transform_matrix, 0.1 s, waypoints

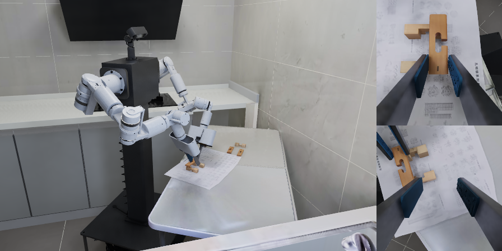R 416 -140 88, 23 40 -89, 87 -50 0, 49. L 379 -25 44, -11 -52 -85, -98 20 1, 27. Camera 846 -1413 778, -32 88 -34, 94 34 0
right matrix: 0.442 0.867 0.233 0.416 0.769 -0.499 0.399 -0.140 0.462 0.003 -0.887 0.088; gripper: 0.049
left matrix: -0.169 -0.979 -0.114 0.379 -0.829 0.204 -0.521 -0.025 0.534 0.006 -0.846 0.044; gripper: 0.027

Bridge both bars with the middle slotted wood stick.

right matrix: 0.437 0.868 0.236 0.418 0.767 -0.497 0.407 -0.137 0.470 0.003 -0.883 0.092; gripper: 0.048
left matrix: -0.168 -0.979 -0.111 0.379 -0.828 0.202 -0.523 -0.025 0.535 0.004 -0.845 0.041; gripper: 0.014
